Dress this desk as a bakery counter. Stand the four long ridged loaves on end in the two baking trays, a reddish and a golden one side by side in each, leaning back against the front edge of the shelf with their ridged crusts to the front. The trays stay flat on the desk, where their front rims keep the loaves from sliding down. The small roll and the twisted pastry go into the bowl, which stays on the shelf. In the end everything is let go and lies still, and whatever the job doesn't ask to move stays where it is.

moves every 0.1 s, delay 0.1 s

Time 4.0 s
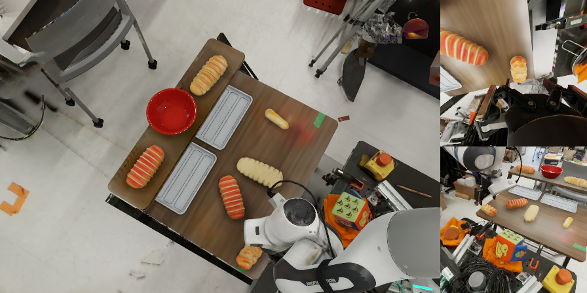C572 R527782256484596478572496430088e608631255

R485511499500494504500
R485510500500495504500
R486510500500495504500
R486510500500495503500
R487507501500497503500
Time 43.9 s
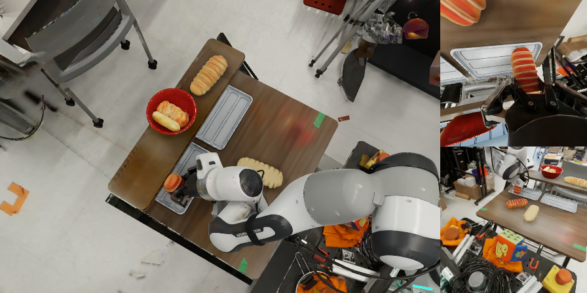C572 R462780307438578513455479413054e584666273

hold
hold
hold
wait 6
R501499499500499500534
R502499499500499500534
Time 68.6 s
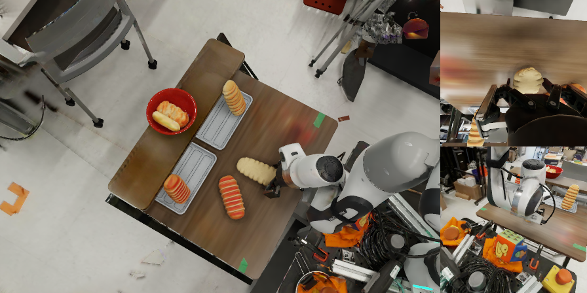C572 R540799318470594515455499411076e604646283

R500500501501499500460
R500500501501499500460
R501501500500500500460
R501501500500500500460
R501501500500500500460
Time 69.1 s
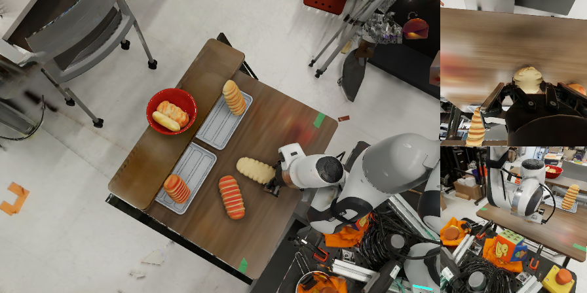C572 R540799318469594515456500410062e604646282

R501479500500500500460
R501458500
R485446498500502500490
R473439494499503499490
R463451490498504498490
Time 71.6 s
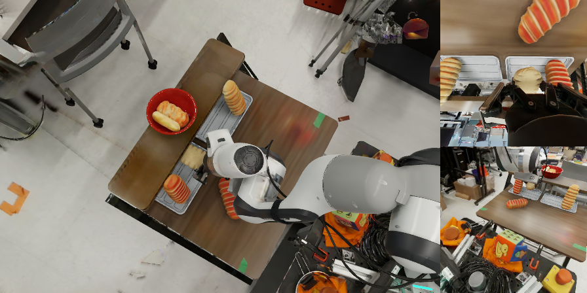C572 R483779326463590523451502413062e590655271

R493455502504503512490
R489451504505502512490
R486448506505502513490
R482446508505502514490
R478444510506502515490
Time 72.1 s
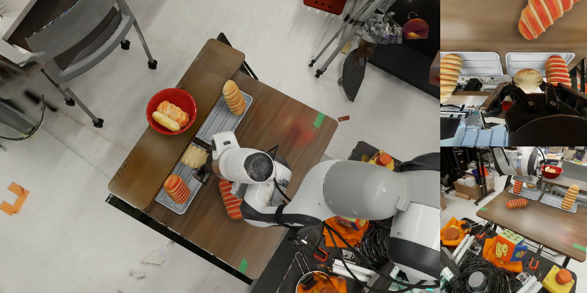C572 R483775326456585528450502414062e589654268

R475444513506502516490
R473446514506502516490
R473449514506501515490
R472451515505501515490
R471453516505501514490
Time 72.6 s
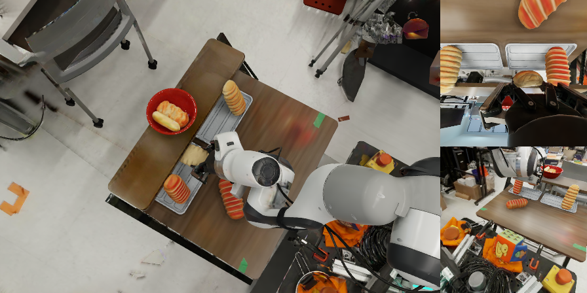C572 R480770327448579532450502414062e589654267

R470456516505501513490
R470458516504501512490
R472463515503501511490
R477470512502502509490
R481476509501502507490
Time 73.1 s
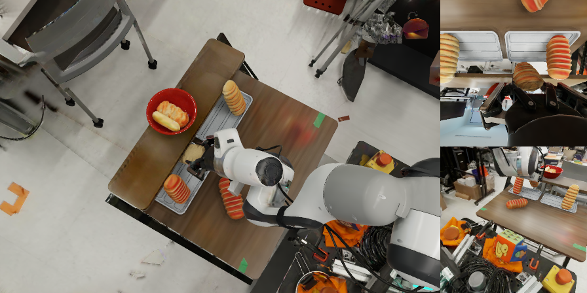C572 R476764330443574535450502413062e589654266

R484480508501502506490
R486482507501502506490
R487483506500502505490
R490487505500502504490
R494492503
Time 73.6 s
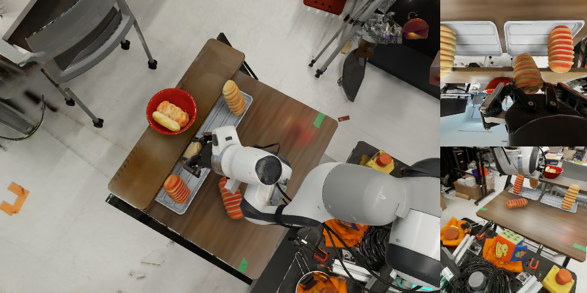C572 R473760331440571536449501414062e589654266

R498497501
hold
R502503499
R502503499
R502503499
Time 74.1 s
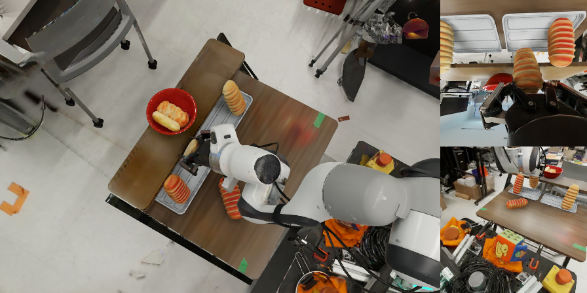C572 R472758332439570537448500414062e589654266

R502503499
R502503499
R502504499
R502504499
R502503499
R502503500
R502502500
R502501500
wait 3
R504502498497501494490
R507503497494502488490
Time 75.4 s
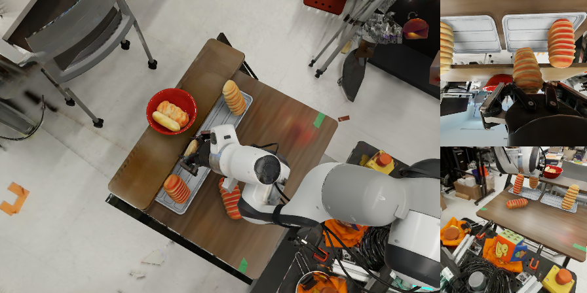C572 R472759332440571536448500414062e589654266

R508503495492502483490
R508498494490502480490
R507500493489502480490
R506504494489502480490
R504513497489502480490
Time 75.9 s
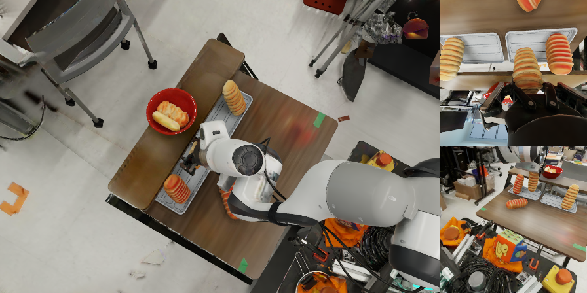C572 R475763330460587530445503417062e589653266

R502520499490501481490
R498519500492500486490
R494521502495499492490
R492520503497498496490
R493519503498498497490
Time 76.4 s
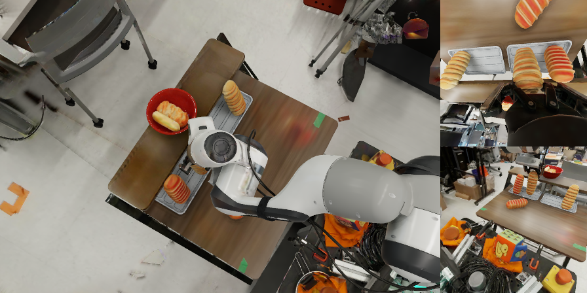C572 R476768330475594523443506418062e587657268

R495514503498498498490
R496511503
R496509502
R496508502
R496508501
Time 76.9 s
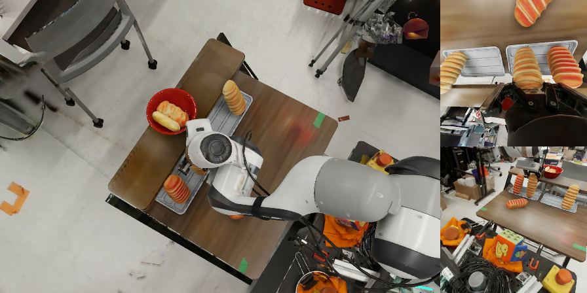C572 R475773331476594523443506418062e585661269

R497507501
R497505501
R498503501
R498501501
R498500501
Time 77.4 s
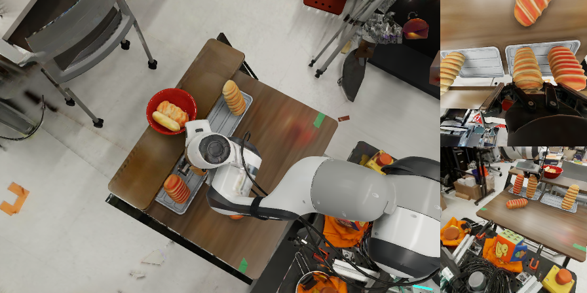C572 R474775331477594523443506418062e585663270

hold
hold
hold
hold
hold
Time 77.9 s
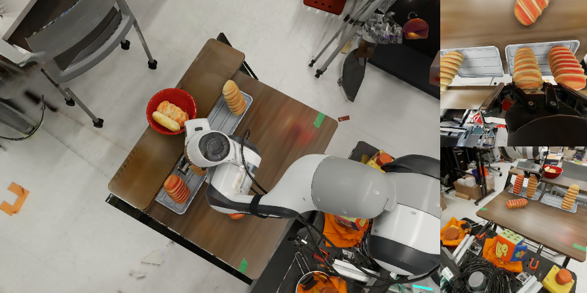C572 R474775331476595522444505417062e585663271

hold
hold
hold
hold
hold
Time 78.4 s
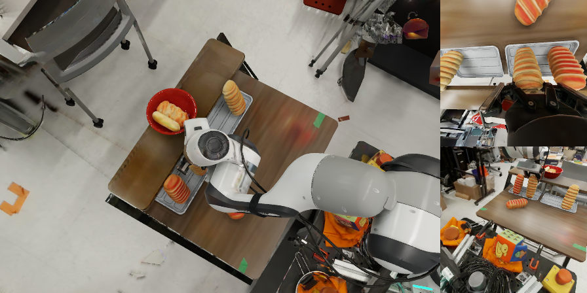C572 R474775331477595521445505417062e585664271

hold
R501500500501500500519
R501500500501500500519
R501499500501500500519
R501499499501500500512
R502499499
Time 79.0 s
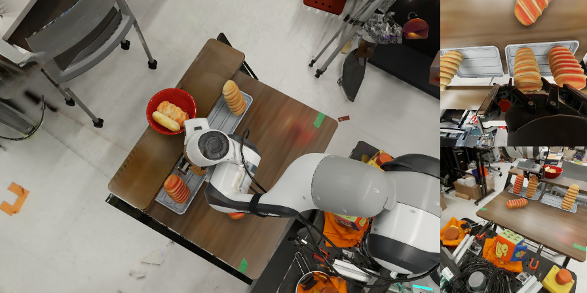C572 R474775331477595521445505417081e585663271

R502498499
R515485492500501500500
R528472484499501499500
R538474476495506496500
R545478470491510493500
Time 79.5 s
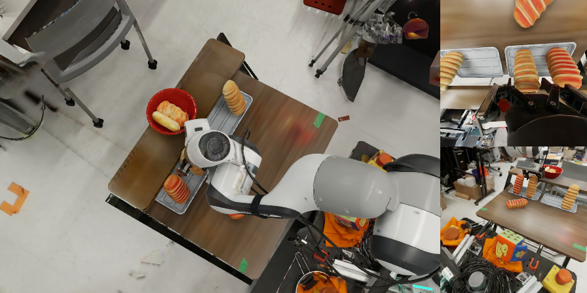C572 R476772328477595520444504417081e586661270

R546491468486515490508
R544503469484517489508
R539511471483518488506
R535515473483519488500
R532516474483519488500
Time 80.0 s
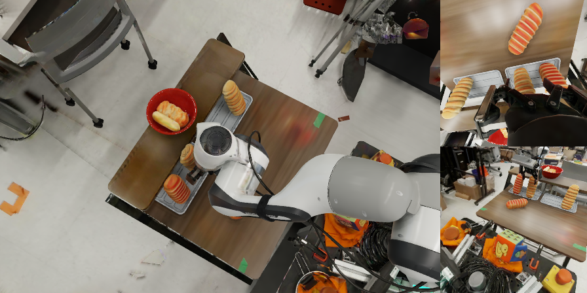C572 R489773318493600504430499428088e589654269

R528515476483519489500
R525515478483519489500
R522517479483519489500
R521519479483520488500
R518519481484519489500
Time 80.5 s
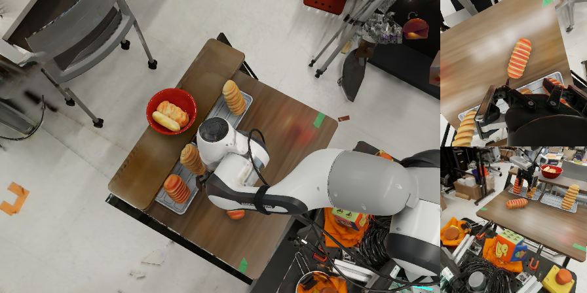C572 R500779308507598482416496446088e589656271

R512514487488515492500
R510512489490513493500
R509509490491512493500
R508508490491511493500
R507507492492510494500
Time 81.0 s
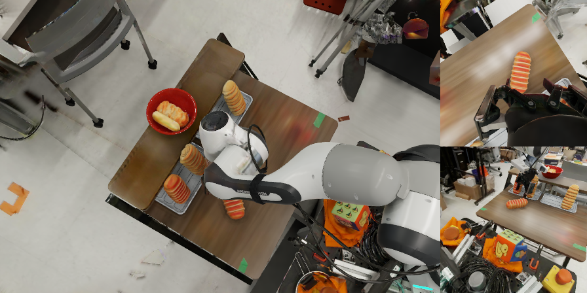C572 R506784303512594467409497459088e588660275

R505506494494508495500
R505505495495508496500
R505505494495508496500
R505505494495508495500
R505504495495507495500
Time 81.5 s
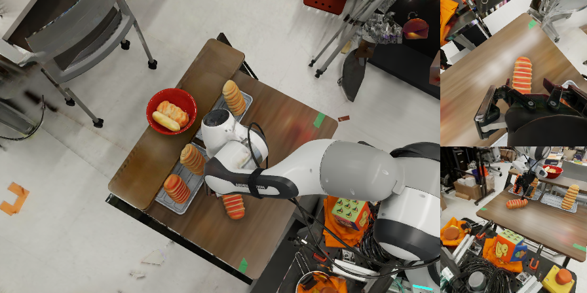C572 R508786300514591460406499465088e588662277

R503503497496506496500
R501502499498505497500
R500501500499504498500
R500500500499504498500
R500500500499503498500
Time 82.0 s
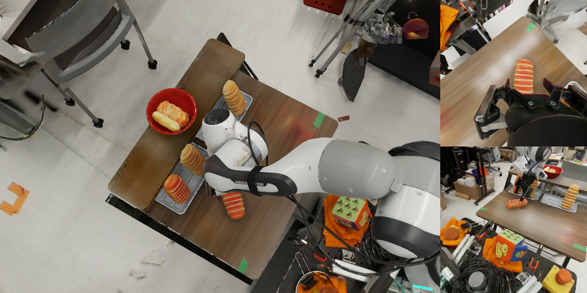C572 R509787299514589458406500467088e588663278

R500500500499503498500
hold
hold
hold
hold
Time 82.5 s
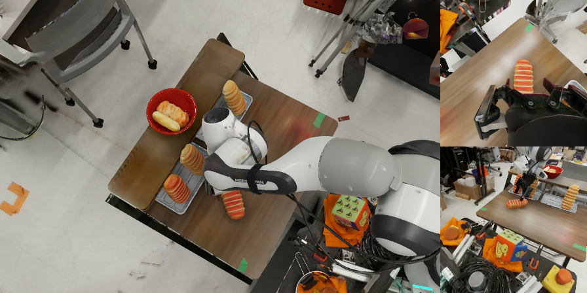C572 R509787299514589456405501470088e588664278

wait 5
R502512501
R502523502
R501530502
R499533503
R496529504
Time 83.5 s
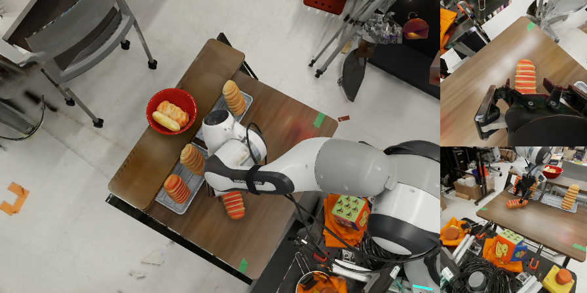C572 R510793298516588455405503470088e587667279

R495524504502500503500
R494517504502500503500
R494512504501500503500
R494508504501499503500
R494506504501499503500
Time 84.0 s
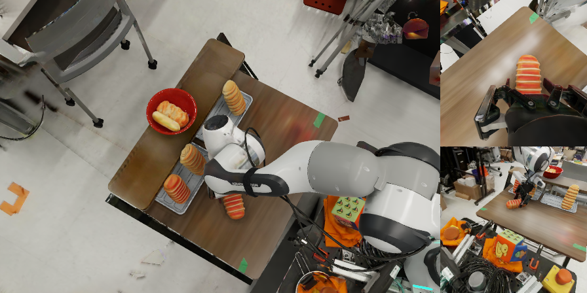C572 R510799299517588456405503470088e585671280

R495505504501499503500
R495504503501499503500
R496503503501499503488
R496503503501499503488
R496503503501500503460
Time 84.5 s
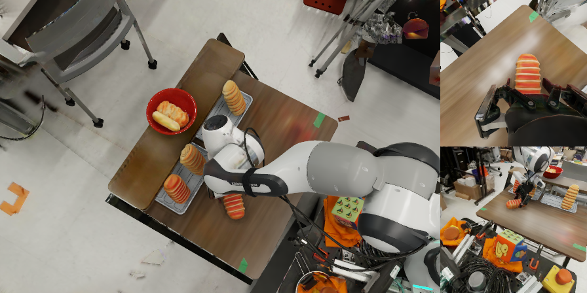C572 R509799299516588456405503470076e585672280

R497503502501500503460
R499502501500500502460
R500501499500500501460
R501500499500500501460
R501501499500500500460
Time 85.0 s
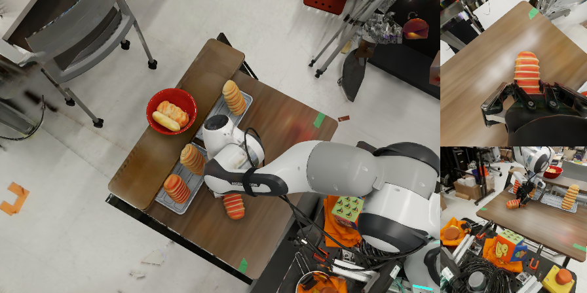C572 R508800300515589457405501470053e585671280

R501479500503498503460
R501457502506496505460
R502448511511493509490
R504445519515491511490
R508454528518489512490
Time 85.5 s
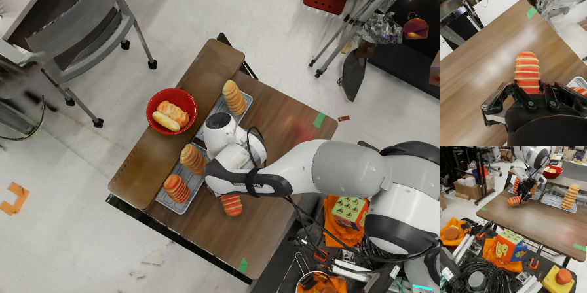C572 R505791304507593465406494465053e588665278

R512465535519488512490
R514475538520488512490
R513479540521487512490
R512480540521487512490
R510479539520487513490
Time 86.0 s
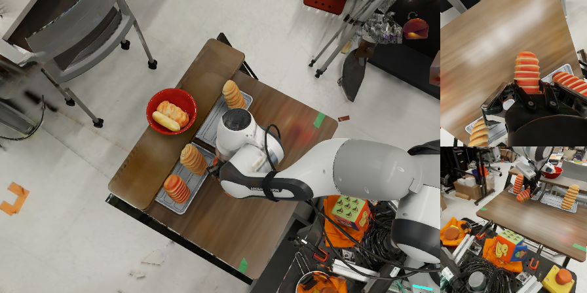C572 R504783319492599489414488450053e593653275

R509477538520487513490
R508477539520487513490
R508477539520487513490
R508477540520487513490
R507477540519487513490
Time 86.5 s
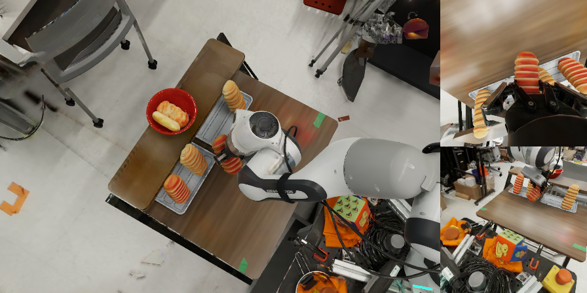C572 R503777336473595513426488434053e597648276

R505477538519487513490
R504477538518487514490
R503477538519487514490
R500483537518487513490
R497490533516489512490
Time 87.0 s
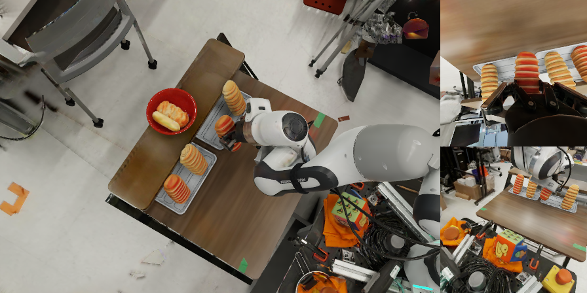C572 R504770352453583530439493421053e602649284

R494497527513490510490
R491505518510493507490
R488509511507495505490
R485510507505496504490
R483508505504496503490
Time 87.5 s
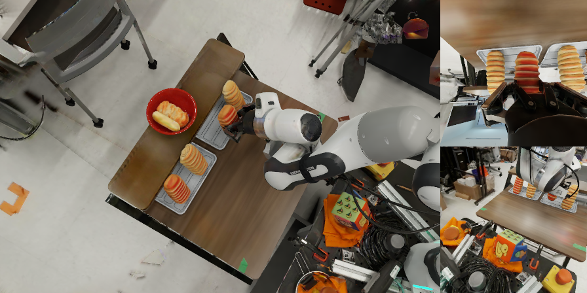C572 R504771359443575535445498417053e606654294

R485507507504496503490
R487506509504497502490
R488507509503497502490
R488507509503497502490
R489504507503498502490
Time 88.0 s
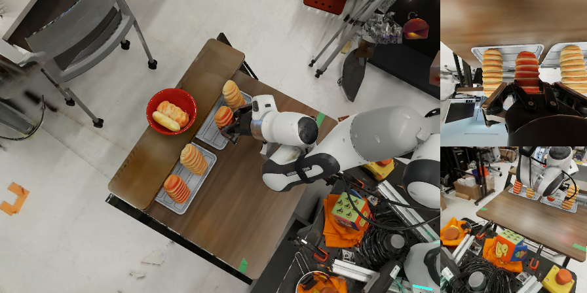C572 R501774360441572536447499415053e604658296

R491502506503498501490
R492501505
R493499504
R493499503
R494499503
